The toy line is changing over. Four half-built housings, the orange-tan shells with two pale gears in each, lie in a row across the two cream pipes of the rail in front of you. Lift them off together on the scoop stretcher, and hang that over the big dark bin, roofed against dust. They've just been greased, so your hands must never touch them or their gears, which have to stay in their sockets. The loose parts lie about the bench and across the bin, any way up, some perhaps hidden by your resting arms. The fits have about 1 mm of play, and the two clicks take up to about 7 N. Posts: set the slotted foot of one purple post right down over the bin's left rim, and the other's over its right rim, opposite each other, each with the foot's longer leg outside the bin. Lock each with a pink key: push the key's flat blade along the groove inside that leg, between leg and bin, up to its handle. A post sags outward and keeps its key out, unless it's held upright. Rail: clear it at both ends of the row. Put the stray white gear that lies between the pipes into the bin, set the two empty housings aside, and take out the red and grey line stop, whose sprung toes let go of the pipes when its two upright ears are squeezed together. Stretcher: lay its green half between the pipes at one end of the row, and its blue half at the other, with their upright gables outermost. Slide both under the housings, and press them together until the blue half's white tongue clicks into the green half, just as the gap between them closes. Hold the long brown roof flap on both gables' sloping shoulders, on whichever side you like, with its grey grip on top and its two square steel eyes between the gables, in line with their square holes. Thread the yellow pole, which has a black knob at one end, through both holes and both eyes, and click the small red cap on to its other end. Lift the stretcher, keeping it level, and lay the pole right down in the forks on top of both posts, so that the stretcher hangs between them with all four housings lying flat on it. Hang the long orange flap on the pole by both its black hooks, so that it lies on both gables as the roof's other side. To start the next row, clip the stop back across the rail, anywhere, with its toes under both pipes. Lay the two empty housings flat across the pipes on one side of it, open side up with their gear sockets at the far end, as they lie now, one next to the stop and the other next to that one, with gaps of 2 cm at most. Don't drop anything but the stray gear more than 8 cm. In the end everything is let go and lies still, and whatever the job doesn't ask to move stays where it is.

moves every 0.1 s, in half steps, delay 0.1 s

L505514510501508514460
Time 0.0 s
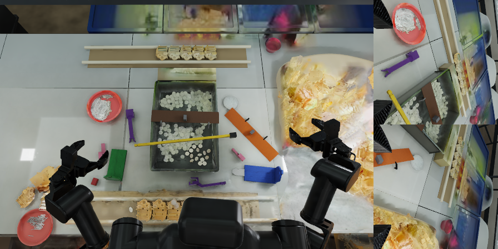C569 R621773355470557576593500537106e605761238 L403772330531556576592502461105e427765219

L507530520502514528460
L513540521500518534460
L513542519500520534464
L513540519502520534481e471482476
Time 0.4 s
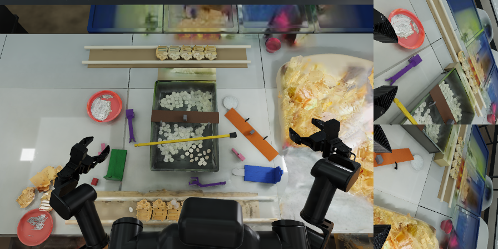C569 R621773355470557576593500537106e605761238 L405777334527561575586520453065e426764217

L511540517502518532490e469480478
L513540515500520532500
L513540517500520534500
L513538519502520534500
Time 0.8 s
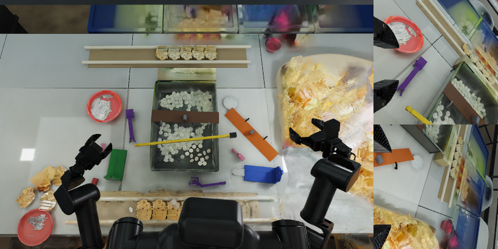C569 R621773355470557576593500537106e605761238 L406783338521565573571541443051e420761213

L513538517502520532500
L511538517502520532500
L511538517502522532500
L513538517502522532500
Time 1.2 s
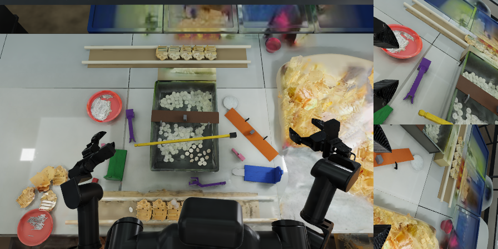C569 R621773355470557576593500537106e605761238 L408790343515568572551557436051e415758213

L511536515502520532500
L511536515502520532500
L511534517502522532500
L511534517502522532500
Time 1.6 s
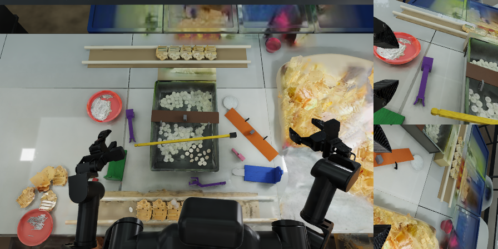C569 R621773355470557576593500537106e605761238 L410796346509569572526568431051e410754215

L509532520502522532500
L511532517502522532500
L511530519502524532500
L511532517502524530500
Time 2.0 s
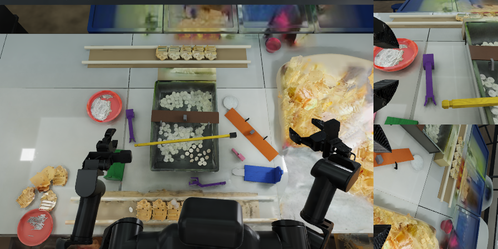C569 R621773355470557576593500537106e605761238 L411802350504569572498572431051e405752219

L509530520504522530500
L509532518502524532500
L511532517502524532500
L509528520502524530500
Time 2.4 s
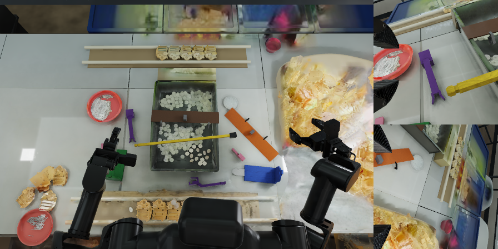C569 R621773355470557576593500537106e605761238 L413808354501568573470570435051e402749224

L511530519500524530500
L507528520500524530500
L511528519500524530500
L509528520500524530500
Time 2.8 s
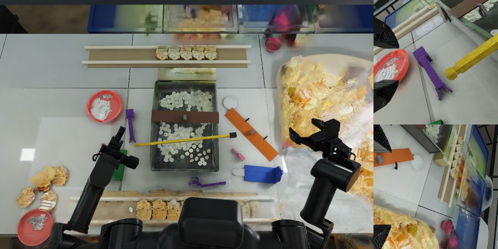C569 R621773355470557576593500537106e605761238 L415814358498567574445561443051e400748230

L509528520500524530500
L507528520500524530500
L509528520498526530500
L509528520498524530500
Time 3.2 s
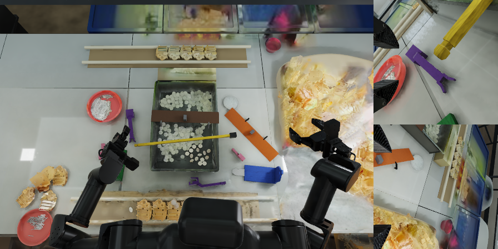C569 R621773355470557576593500537106e605761238 L416819362496567574424546454051e400747237

L507526522498524530500
L511528519496524528500
L511526521496524528500
L511524519497522526500
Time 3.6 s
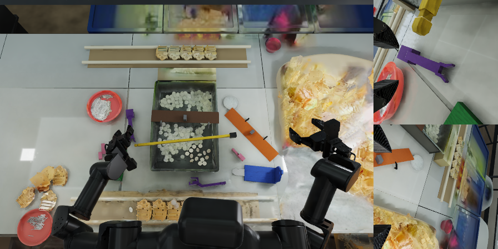C569 R621773355470557576593500537106e605761238 L418825366494568573409527468051e401747244

L509522516497518522500
L509518512495516518500
L506510508497508510500
L504506508498506508500
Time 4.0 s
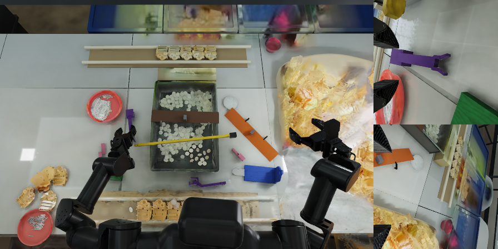C569 R621773355470557576593500537106e605761238 L419829369493568573403512479051e402748249

L504510506498508508500
L504512508499508510500
L504510508499508510500
L508510506496508508500
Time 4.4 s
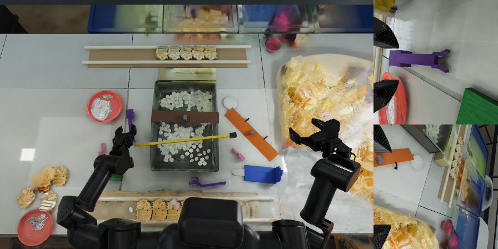C569 R621773355470557576593500537106e605761238 L419830370492569572401505484051e403748251

L504510506496508508500
L504506506498504506500
L502504502
hold
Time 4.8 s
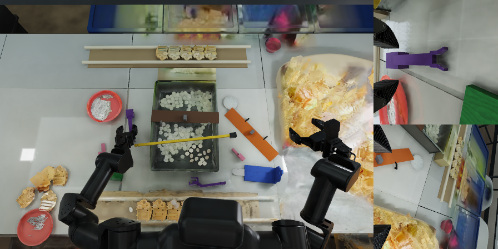C569 R621773355470557576593500537106e605761238 L420831371491569572401500488051e404748254

hold
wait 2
L501514512
L499524524
L501524524
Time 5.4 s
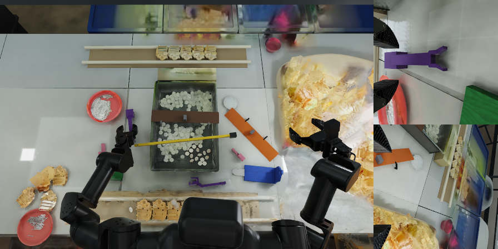C569 R621773355470557576593500537106e605761238 L420834373491569571401500488051e405749255

L497516522
L497514518
L497512516
L499510512
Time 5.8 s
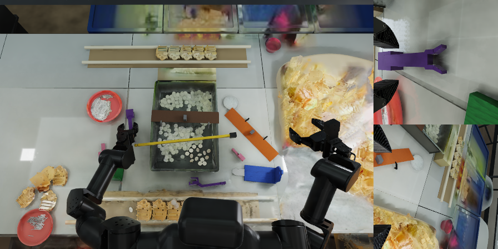C569 R621773355470557576593500537106e605761238 L420837376491570571401500488051e410750259

L501508510
L501506510
L501506510
L499506510
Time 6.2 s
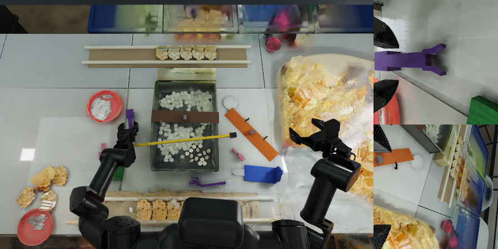C569 R621773355470557576593500537106e605761238 L420839378491570571401500488051e412751261

L498506508
L500502506
L500500502
hold
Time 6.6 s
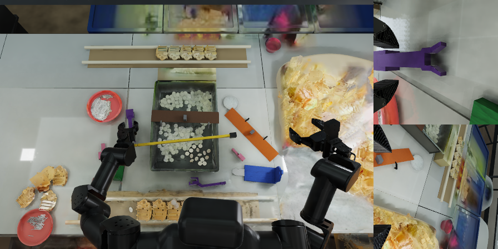C569 R621773355470557576593500537106e605761238 L419840379491570571401500488051e413751262

hold
hold
L500500500500502500460
L500500500500500500460
L498500500500500500460
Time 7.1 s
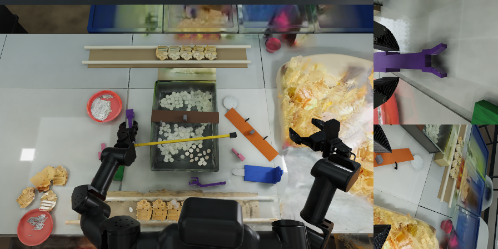C569 R621773355470557576593500537106e605761238 L420840380492569571401500488033e413751262

L498500500500500500477
L500500500500500500481
L498500500500500500481
L500500500500500500481
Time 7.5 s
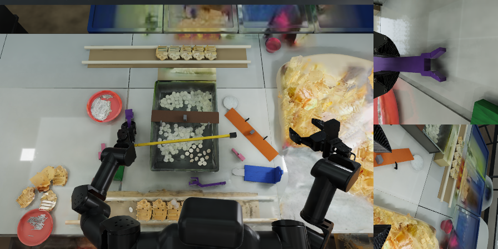C569 R621773355470557576593500537106e605761238 L420840380492569571401500488020e412751262

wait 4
L500474500
L500450500
L504424494495494490490
L509416483487490483490
L513414479483488479490
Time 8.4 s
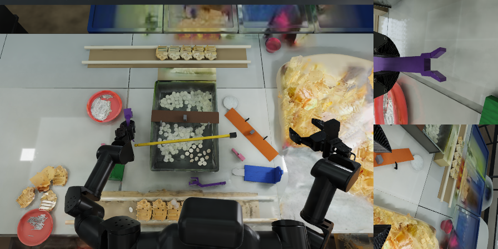C569 R621773355470557576593500537106e605761238 L420831377492573568401504485020e408748260

L515418477483486477490
L515422477481484475490
L513426475481484475490
L513430477481484475490
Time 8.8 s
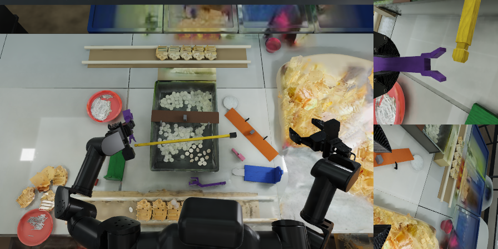C569 R621773355470557576593500537106e605761238 L424817370499584555406517472020e402743260

L513436475481482477490
L511442475481482477490
L513446475479484475490
L513450473479484475490
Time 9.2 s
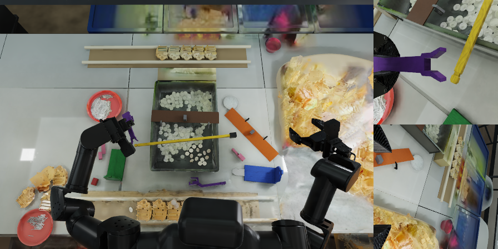C569 R621773355470557576593500537106e605761238 L427805364509591541414528457020e401741261

L515454475481482475490
L515462473479482473490
L514466471479482473490
L514468471479482475490
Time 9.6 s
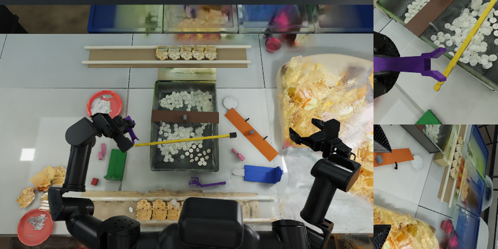C569 R621773355470557576593500537106e605761238 L430796357522594527426535442020e401740262

L514472471479484475490
L514478469479484475490
L512482469477482475490
L514488467477482475490
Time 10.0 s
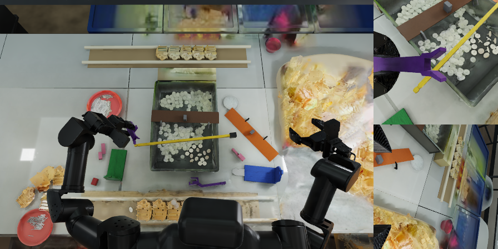C569 R621773355470557576593500537106e605761238 L434791351537592516441536428020e400740261

L516488469479482475490
L516494467479484475490e481488481
L516496467477484475490e479484479
L510504463475484477490
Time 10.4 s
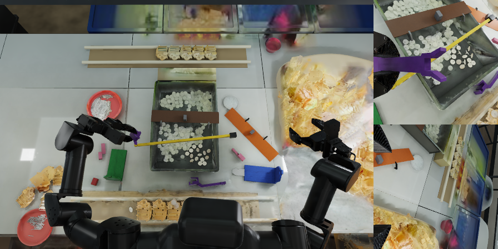C569 R621773355470557576593500537106e605761238 L437788345553585507458533416020e399740257

L518508463477484475490
L516510463477484475490
L514512465477484475490
L514516467477482475490e491498476
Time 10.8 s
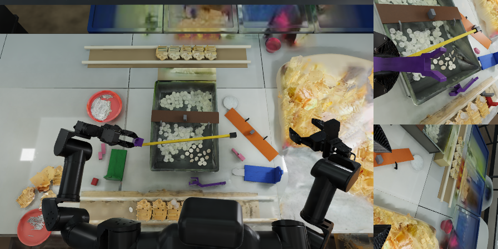C569 R621773355470557576593500537106e605761238 L440790337566575500473524407020e397740253

L516520465477482475490e489496475
L510526463477486479490
L512526469479488481490
L511522477485488483490
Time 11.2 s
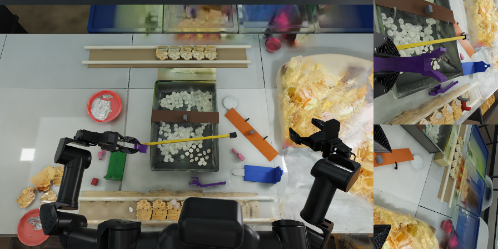C569 R621773355470557576593500537106e605761238 L443793331578562498487513402020e396741249

L509516483489492487490
L505514488491494490490
L505508490492494492490e496498496
L506508492494494492490e494494494
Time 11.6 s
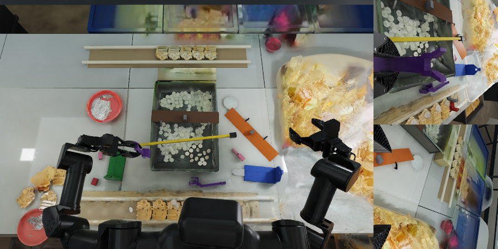C569 R621773355470557576593500537106e605761238 L445796328584555498494506400020e397743247

L503510490494496494490
L503510490494498494490
L504508492494496494490
L506508492496496494490
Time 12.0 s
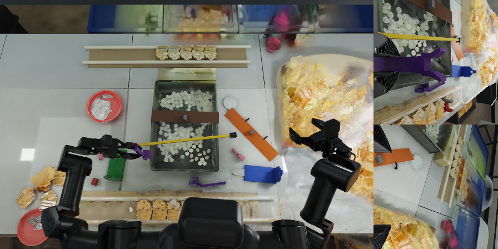C569 R621773355470557576593500537106e605761238 L445797327586551498497502400020e397743246

L506506494
hold
hold
hold
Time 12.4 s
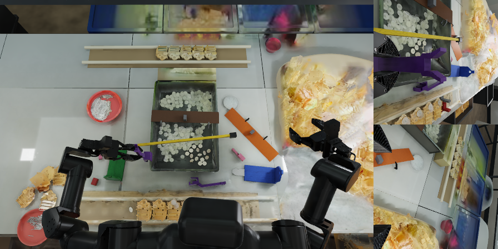C569 R621773355470557576593500537106e605761238 L446799325587550499498500400020e397743245

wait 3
L502502500
L504506500
L506510500500500502490
L506512498
L506510498
L504510498
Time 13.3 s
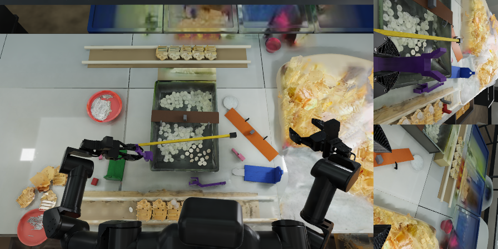C569 R621773355470557576593500537106e605761238 L447800326586550499499501400020e398744245

L502512498
L500512498
L500512498
L500512500
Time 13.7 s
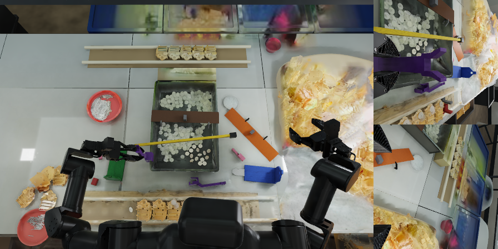C569 R621773355470557576593500537106e605761238 L447802325586550499499501400020e399745245

L500512500
L502512500
L502512498
L500512498
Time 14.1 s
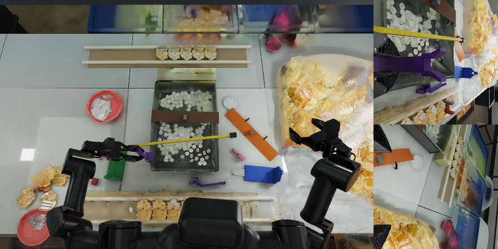C569 R621773355470557576593500537106e605761238 L447804326586550500499501400020e400746246

L500508498
L502508500e498496506
L502510500e500498508
L498512498500500498490
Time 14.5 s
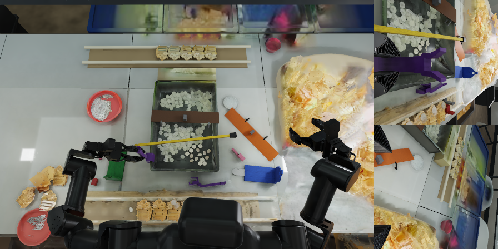C569 R621773355470557576593500537106e605761238 L447806325587550499499501400020e400746247

L498512500
L500514500498500496490
L500512500
L500512500500500496490
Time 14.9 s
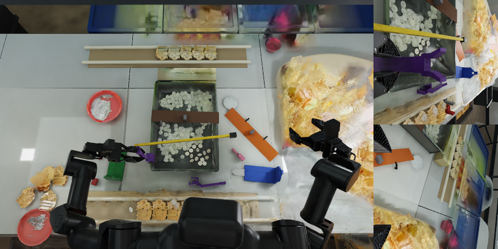C569 R621773355470557576593500537106e605761238 L447808326588548499499500400020e402748248

L500510498
L500510500
L500510500500502498490
L500510500500502496490
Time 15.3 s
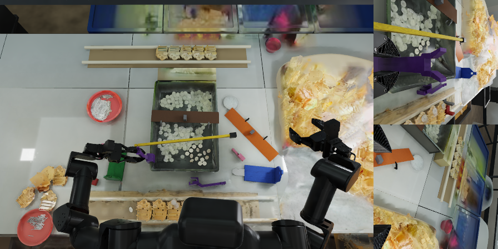C569 R621773355470557576593500537106e605761238 L447810326589546500499501400020e404749250

L500512500e505500518
L498512500498500496490e503498516
L496514498
L498514498500500496490
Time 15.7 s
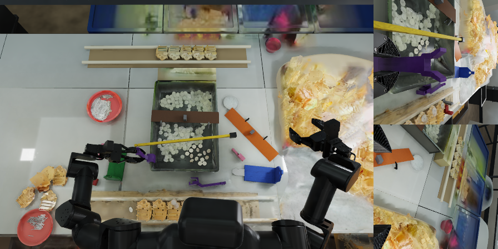C569 R621773355470557576593500537106e605761238 L447812326590543499499501400020e406750253

L498512498
L498510500
L500500500500500500490
L500500500
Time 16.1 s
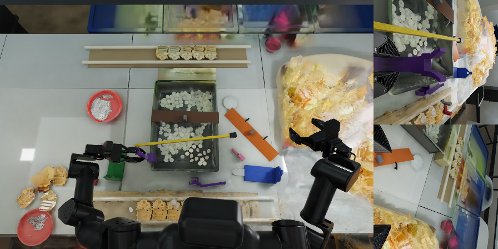C569 R621773355470557576593500537106e605761238 L447812326591541500499502400020e408751255

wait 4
L500502500500500500529
L500502500500500500529
L500500498500500500525
L500498500500500500510
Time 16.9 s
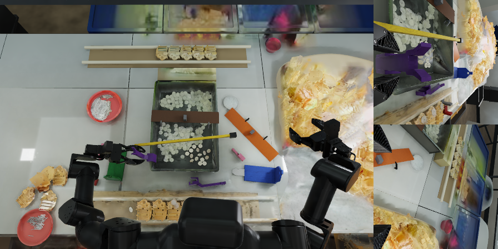C569 R621773355470557576593500537106e605761238 L447813326591541500499502400041e408751255

hold
hold
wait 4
L478490499
L454480501
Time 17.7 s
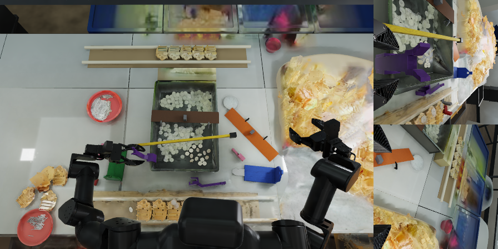C569 R621773355470557576593500537106e605761238 L447812326591541499499501400047e407750254

L438484505498488506500
L438492509496476508500
L448508497493472512500
L462516494493468512500
